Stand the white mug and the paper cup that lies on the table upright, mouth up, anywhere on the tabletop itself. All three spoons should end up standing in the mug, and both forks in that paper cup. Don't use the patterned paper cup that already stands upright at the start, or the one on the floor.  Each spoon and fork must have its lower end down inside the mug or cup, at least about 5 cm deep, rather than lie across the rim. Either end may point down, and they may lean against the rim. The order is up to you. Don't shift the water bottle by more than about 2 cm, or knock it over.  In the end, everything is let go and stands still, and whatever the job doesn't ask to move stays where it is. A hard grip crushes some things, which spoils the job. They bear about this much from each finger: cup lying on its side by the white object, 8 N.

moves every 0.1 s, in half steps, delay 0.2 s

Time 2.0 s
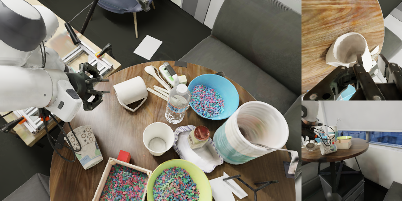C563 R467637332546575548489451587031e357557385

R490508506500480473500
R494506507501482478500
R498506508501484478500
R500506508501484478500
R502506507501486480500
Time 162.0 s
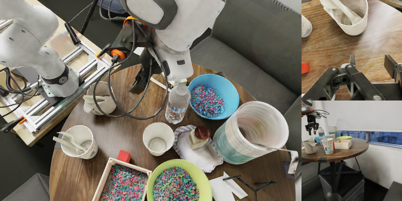C563 R491629329459591500530514594052e409548371

R506534561491510479500
R509538564492512475500
R512542569492514473500
R508548576491516469500
R505548573492516467500
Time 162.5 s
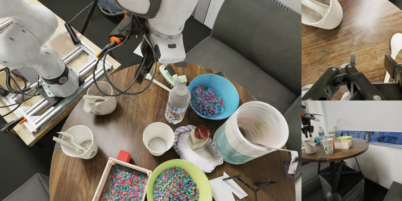C563 R496636341474597497542514590052e400547377

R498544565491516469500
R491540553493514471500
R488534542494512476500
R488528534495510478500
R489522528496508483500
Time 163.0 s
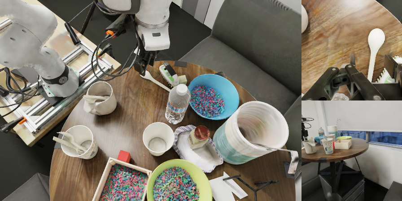C563 R499644354494600494555509583052e390547383

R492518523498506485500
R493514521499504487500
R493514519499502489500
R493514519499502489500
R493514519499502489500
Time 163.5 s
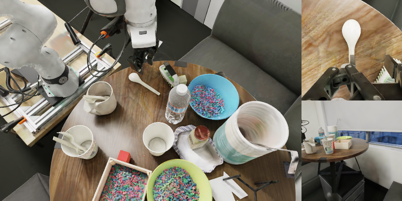C563 R498649358505600492562504579052e382548387

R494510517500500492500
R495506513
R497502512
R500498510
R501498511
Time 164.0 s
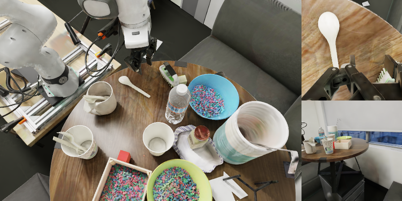C563 R497651359511599491565500576052e378549388

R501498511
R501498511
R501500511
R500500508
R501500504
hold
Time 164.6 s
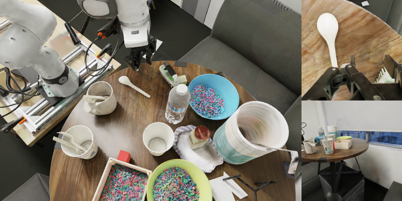C563 R497651360511599491564500577052e378549388

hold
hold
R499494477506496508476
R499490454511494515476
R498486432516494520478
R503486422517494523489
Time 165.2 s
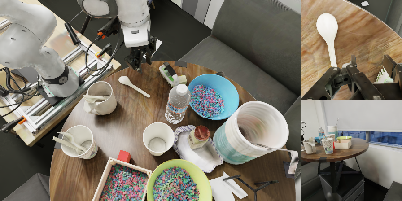C563 R497651360511599491564500577044e378549388

R507490423515494522500
R508494434514494520500
R508496452512494517500
R508498461511494515500
R505498464509494515500
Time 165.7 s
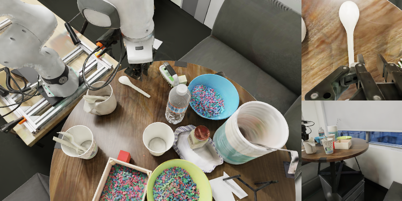C563 R496649348502600499563500578027e384548384

R504498468509494513500
R502498467509494513500
R502498467509494513500
R502500467507496512500
R503500470507496512500
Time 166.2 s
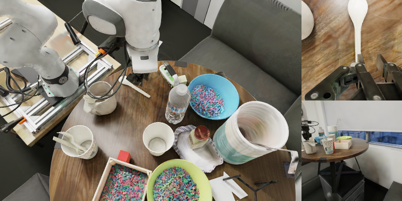C563 R496649344497600502561500579027e389547381

R502500476506496510500
R503498480506496508500
R502496484504496507500
R501496486504496507500
R501496488503498505500
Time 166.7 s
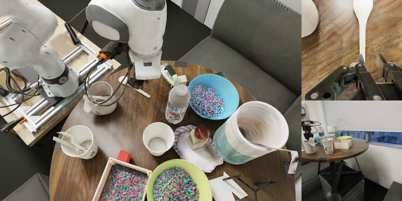C563 R496650341494600504561500579027e392547379

R499496487503498505500
R499498487503498505500
R499498487503498505500
R499498487503498505500
R499498487503498505500
R499498487503498505500
R500498490503498505500
R502498492
R503498497
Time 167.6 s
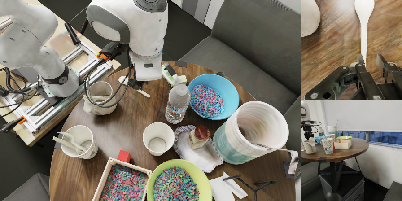C563 R496649340493600505560500580027e393547379

R500500498
hold
hold
hold
hold
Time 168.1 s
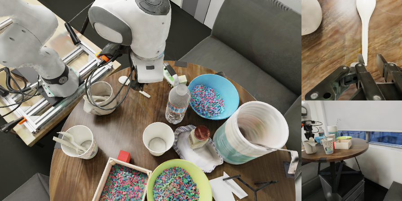C563 R496649340492599506560500580027e395547378

R498508500500494500500
R498518500500490500500
R496530501500486500500
R494542501500486500500
R494546501498488500500
R496548499497490497500
R498540500497492495500
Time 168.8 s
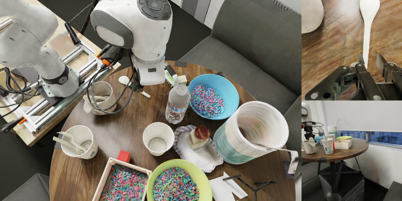C563 R495652340490599507555500584027e396547377

R498534500495494495500
R498530500495496495500
R498528500495498495500
R498524500495498495500
R500524500495498497500
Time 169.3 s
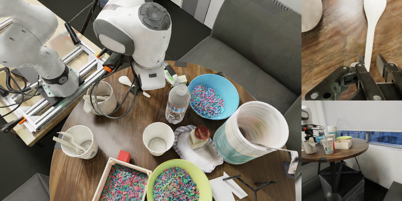C563 R495658340489599507552499586027e398547376

R500526500495498497500
R500522498495498497500
R500518498495498495500
R500514498495498495500
R500510498495498495500
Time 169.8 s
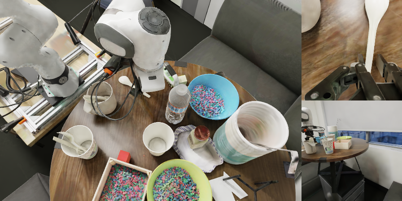C563 R495660340489599507552499586027e399547376

R500508500495500495500
R500508500495500497500
R500508500495500497500
R498508500495500497500
R498508500495500497500
R498508500495500497500
R498508500495500497500
R498508500495500497500
R498508500495500497500
R498504500
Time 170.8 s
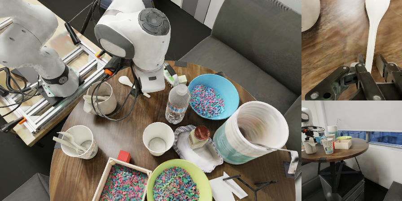C563 R495661340489599507551499586027e399547376

hold
hold
hold
hold
hold
hold
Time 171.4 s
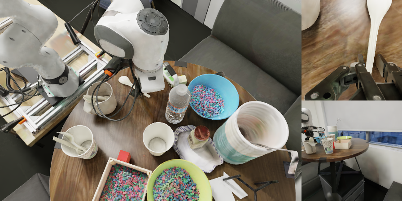C563 R495662340490599506551500586027e399547376

hold
hold
hold
hold
hold
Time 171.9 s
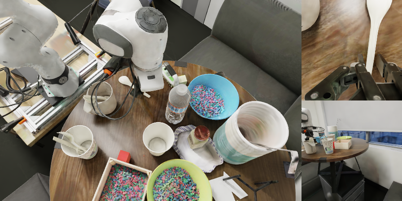C563 R495662340491599505551501586027e398547376

R498502501502500500472
R498502501502500500472
R498502501502500500475
R498502500502500500486
R498502500502500500488
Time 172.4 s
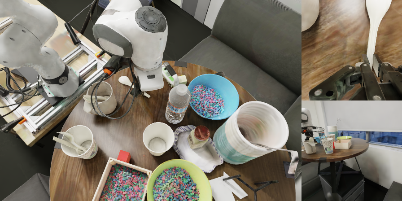C563 R495661340491599505551501586012e398547376

R498502500502500500488
R498502500502500500488
hold
R498488500
R498476500
R498452500498504501490
R498430500495506503490
R499410498486516505490
R499398496479522509490
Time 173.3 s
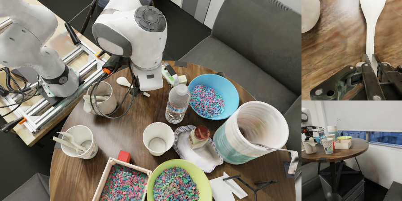C563 R494660340491599505552501585011e397547377

R495394495470530511490
R494394492466536512490
R488396489462540511490
R483396484460542511490
R476398480459542508490
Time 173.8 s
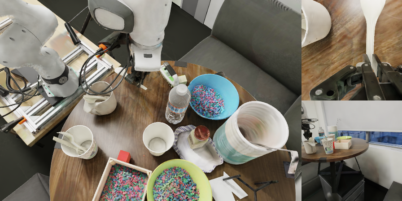C563 R492645340486599493564515575011e391547381

R472398479457542506490
R468398478458540504490
R466398479456540504490
R464400479456540502490
R462402480455540499490
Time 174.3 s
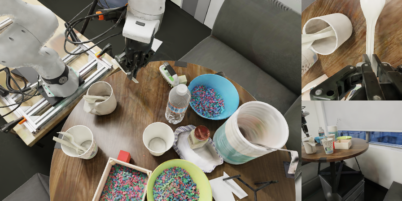C563 R486630336477593473579534550011e387548386

R460406480455538497490
R458410479455538497490
R458414479454536495490
R458416479454534495490
R459422482452534492490
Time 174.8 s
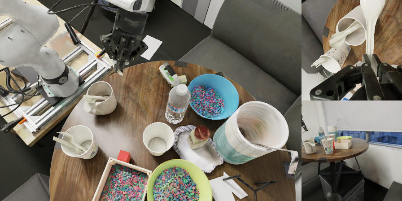C563 R478615332469583454588543518011e383549391

R459426484452532492490
R459434484451530490490
R459440484451530488490
R460450486450528488490
R460456486450526488490
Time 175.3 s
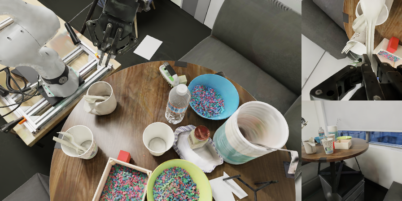C563 R470604328462569438591539487011e380551397

R466464489451524488490
R471472493456520487490
R477476494464516489490
R481480495466514489490
R484482496464514489490
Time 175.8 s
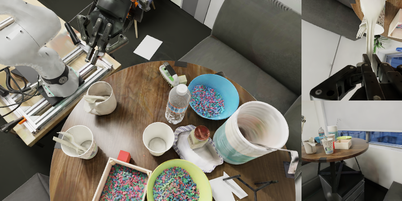C563 R464598326457553426590523464011e378553403

R488486497464514489490
R492490500466512489490
R494492501471510493490
R496492501475508494490
R498490501483506496490
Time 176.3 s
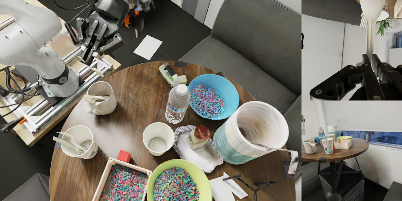C563 R462598325455540420588507454011e378554407

R500488502490504500490
R501486502
R503486503
R503486503
R503486503
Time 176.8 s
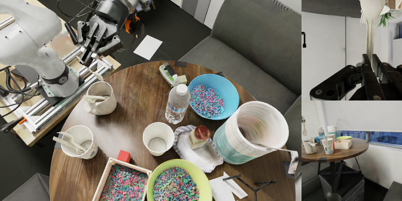C563 R461598324454535418587501451011e379555408

R503486503
R505486505
R505488505
R505490503
R505490503
R505490503
R505490503
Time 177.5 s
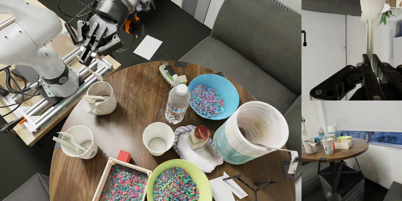C563 R461598324453533418587501451011e379555409

R505492503
R505492503
R506492501
R506492501
R506494501
R506494501
R506494501
R506494501
R506494501
R506494501
R504496501
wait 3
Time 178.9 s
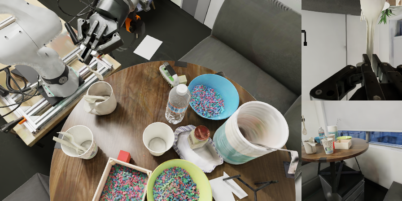C563 R461596325453533418587500450011e379555409

hold
hold
hold
hold
hold
hold
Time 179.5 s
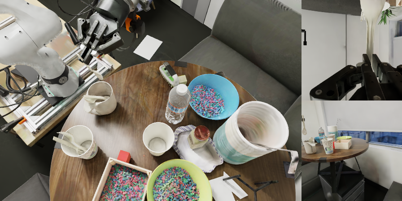C563 R461596325453533418587501451011e379555409

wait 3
R500520502
R500540502
R498566501
R496588499
R496600499
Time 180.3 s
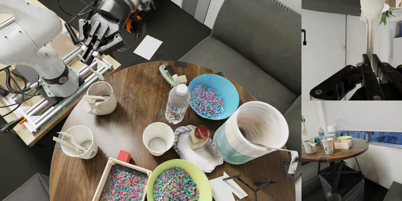C563 R462598325453533418587503451011e380554408

R499604498499498494490
R499598498499498494490
R499590498500498492490
R498570500498500491490
R498560500500500492490
